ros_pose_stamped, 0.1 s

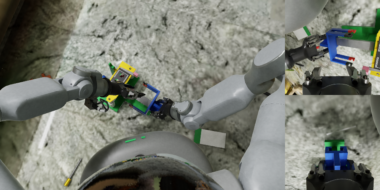R 330 -105 105, 36 37 -86, -72 70 0, 52. L 380 -40 250, 0 -67 -75, 68 54 -49, 66. Camera 115 -5 1261, 24 -5 -97, -20 -98 0
right_pose: {position: {x: 0.3303, y: -0.1045, z: 0.1052}, orientation: {x: -0.374, y: 0.888, z: 0.104, w: 0.244}}
right_gripper: {position: 0.0521}
left_pose: {position: {x: 0.3803, y: -0.0402, z: 0.2495}, orientation: {x: 0.344, y: 0.869, z: -0.332, w: 0.129}}
left_gripper: {position: 0.0661}

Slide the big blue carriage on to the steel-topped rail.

right_pose: {position: {x: 0.3386, y: -0.0964, z: 0.1051}, orientation: {x: -0.376, y: 0.888, z: 0.104, w: 0.245}}
right_gripper: {position: 0.0113}
left_pose: {position: {x: 0.3804, y: -0.0402, z: 0.2495}, orientation: {x: 0.344, y: 0.869, z: -0.332, w: 0.129}}
left_gripper: {position: 0.0657}
